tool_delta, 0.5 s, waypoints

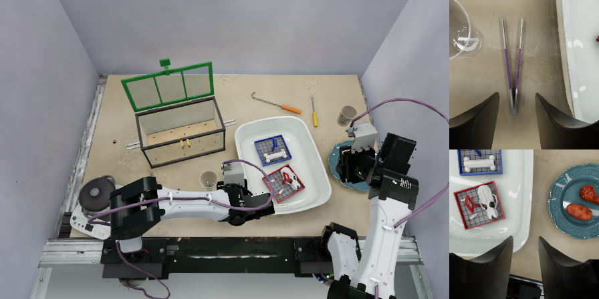R 341 755 350, -16 70 70, 97 -1 24, 31. L 26 913 307, -5 74 68, 99 -2 10, 43. Camera 976, 0 88 47, 100 0 0

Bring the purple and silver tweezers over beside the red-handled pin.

R500500500500500500501 L503496502502504501501
